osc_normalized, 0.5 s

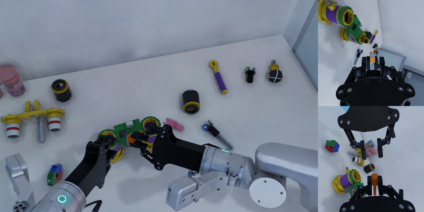R 502 -25 160, 55 83 -10, 51 -23 83, 11. L 484 32 182, 73 -48 -49, 46 -18 87, 24. Camera 205 -3 744, 53 -12 -84, -21 -98 0

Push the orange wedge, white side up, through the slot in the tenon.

[-0.017, 0.086, 0.025, -0.016, -0.081, 0.082, 1.00, 0.000, 0.000, 0.000, 0.000, 0.000, 0.000, 0.36]
